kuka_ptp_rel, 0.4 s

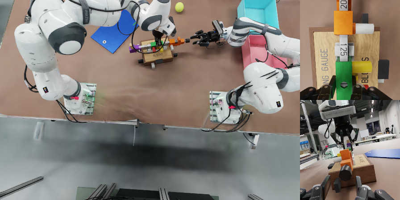R joints -72 85 61 -130 4 130 -108, 408 -260 105, -26 97 -1, 94 25 -22, 47. L joints -63 25 7 -105 -5 128 22, 347 -8 131, 0 1 -100, -97 -25 0, 29. Camera -246 9 1035, 22 1 -98, 6 -100 0

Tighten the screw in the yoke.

R: PTP_REL {A1 0.72, A2 0.62, A3 -0.04, A4 -0.71, A5 -0.34, A6 1.91, A7 -16.44}
R: GRIP(46.3)
L: GRIP(0.0)
